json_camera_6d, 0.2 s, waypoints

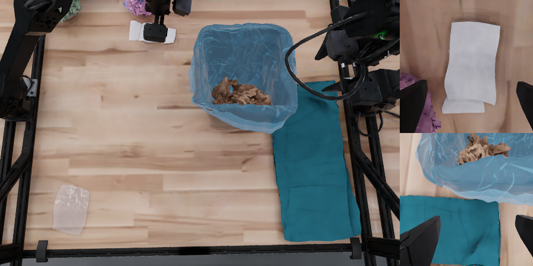R 243 -118 649, -43 26 86, -11 -96 24, 64. L -115 -301 907, -13 22 97, -9 97 -23, 73. Camera 875, 1 -24 -97
{"right": {"position": [0.243, -0.118, 0.649], "rotation": [-0.894, -0.008, -0.448, -0.112, -0.964, 0.240], "gripper": 0.064}, "left": {"position": [-0.115, -0.301, 0.907], "rotation": [0.987, 0.117, 0.108, -0.089, 0.969, -0.230], "gripper": 0.073}}

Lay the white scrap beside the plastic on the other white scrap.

{"right": {"position": [0.243, -0.118, 0.649], "rotation": [-0.894, -0.011, -0.448, -0.109, -0.964, 0.240], "gripper": 0.064}, "left": {"position": [-0.141, -0.289, 0.858], "rotation": [0.986, 0.120, 0.116, -0.090, 0.967, -0.236], "gripper": 0.073}}
